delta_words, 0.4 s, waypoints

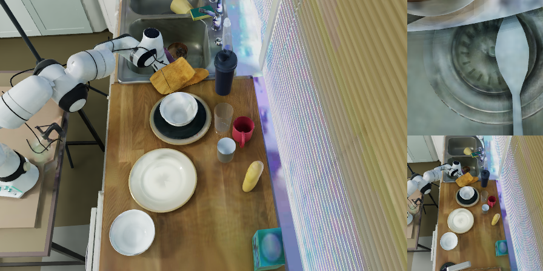R -232 1379 1090, -3 100 6, 54 6 -84, 23. Camera 1207, 0 88 47, 100 0 0

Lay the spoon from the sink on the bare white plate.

R left 16 up 19 near 10 tipnear 4 tipleft 2 close 4
